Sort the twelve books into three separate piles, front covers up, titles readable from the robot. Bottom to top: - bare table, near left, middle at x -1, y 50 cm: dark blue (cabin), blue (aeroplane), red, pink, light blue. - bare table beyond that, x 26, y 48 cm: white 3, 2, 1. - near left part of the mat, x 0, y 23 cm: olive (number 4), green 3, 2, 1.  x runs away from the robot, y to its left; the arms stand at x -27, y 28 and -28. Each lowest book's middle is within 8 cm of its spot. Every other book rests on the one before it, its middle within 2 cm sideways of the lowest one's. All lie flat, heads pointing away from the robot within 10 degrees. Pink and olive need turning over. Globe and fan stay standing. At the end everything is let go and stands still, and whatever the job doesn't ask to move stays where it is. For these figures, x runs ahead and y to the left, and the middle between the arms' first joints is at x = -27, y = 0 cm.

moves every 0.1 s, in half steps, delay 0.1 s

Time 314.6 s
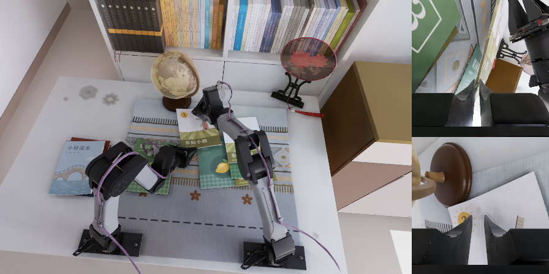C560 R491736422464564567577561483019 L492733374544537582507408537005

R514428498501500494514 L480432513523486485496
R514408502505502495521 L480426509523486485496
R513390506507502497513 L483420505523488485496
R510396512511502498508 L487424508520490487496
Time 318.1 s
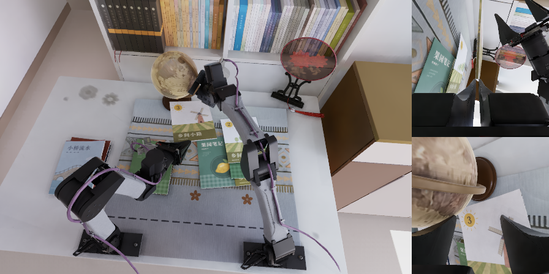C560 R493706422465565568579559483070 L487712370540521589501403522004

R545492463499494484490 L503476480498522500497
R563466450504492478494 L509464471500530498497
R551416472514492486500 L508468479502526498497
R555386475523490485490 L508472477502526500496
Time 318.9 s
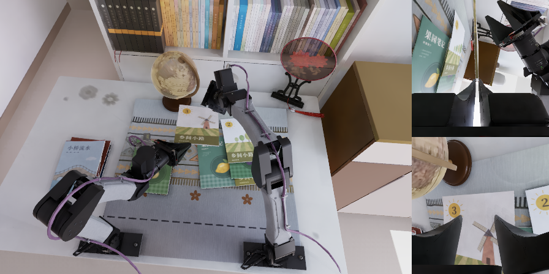C560 R507706409472573562588545487051 L488704363559521578503403523004

R560430455513488480490 L501488460500532502497
R570426443512486476494 L498484453500536502497
R553424462515490482500 L502484464502530500497
R553422462515490482490 L503484460504532501497
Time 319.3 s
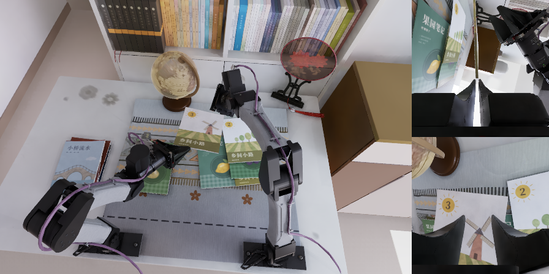C560 R515702402475576560593537492041 L488701357568521570506403523004

R556430453511488480490 L497488455502534502497
R567432440510486475494 L495484446502536502497
R551434460513488482500 L497484459504530501497
R552430458513488482489 L495484457502532500497
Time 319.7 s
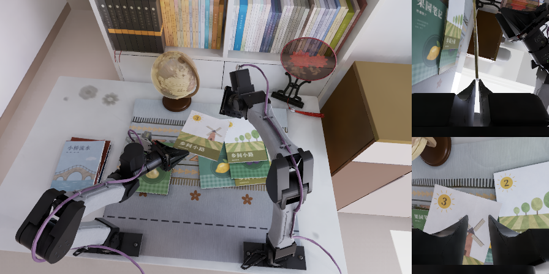C560 R522697395479578559596529497032 L487699351577521560509403522004

R555436448509486479489 L490490452500534502497
R563436435508486477494 L487482445502538500497
R550440457513488482500 L495478459506532499497
R548436455513488482490 L491478458506532499497
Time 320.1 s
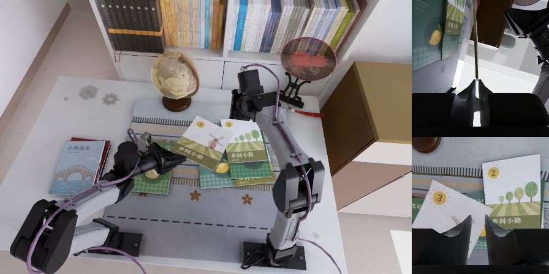C560 R529692387482580557598520502021 L485698344584523549513404524004

R552442444509486479490 L483478457504534499497
R560442431506484477494 L477468454507538497497
R546444453511488484500 L485466465509532495497
R544442453511486484489 L482460473513534494497
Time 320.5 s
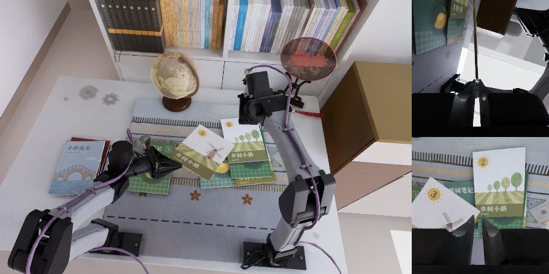C560 R536687379485582556599512508011 L482699338589526538517405526004

R548448441507484481489 L471458477511534494497
R556446428506484477500 L461458477511536494497
R543448450509486483500 L475458482515532494497
R527458474512490490500 L466460496519530493497
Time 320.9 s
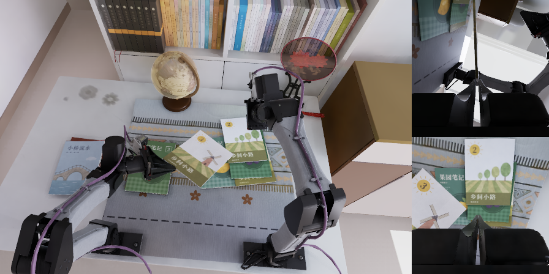C560 R542682370488583554599505514000 L477697335592527527520406527004

R516472488509494493500 L451466512515526492497
R512480490507496495500 L438476534515520492497
R512480490507498495500 L436478546522516491497
R510480489507498497500 L448476542526514488497
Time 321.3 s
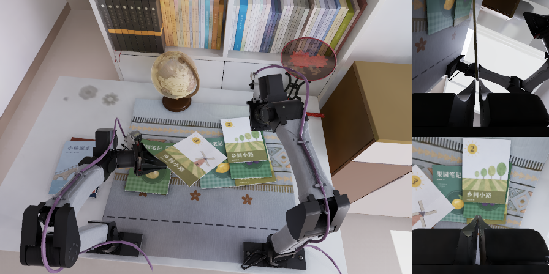C560 R543681370488583555599503517000 L468697339593530521523408532004

R510480491507500497500 L449478548528510488497
R507484493 L447480554524504488497
R503494496 L439482565520500489497
L436484567518496489497
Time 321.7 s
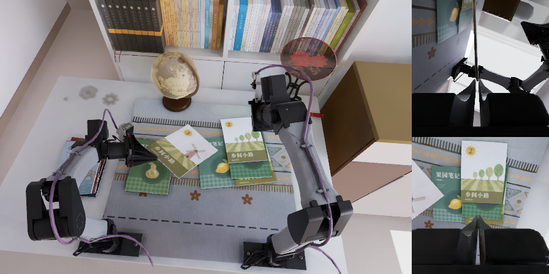C560 R544678368489581557599501517000 L458698349592530524523407528004

L438486569518494489497
L438486569516492486497
L436486569510490486497
L434488566509490485497
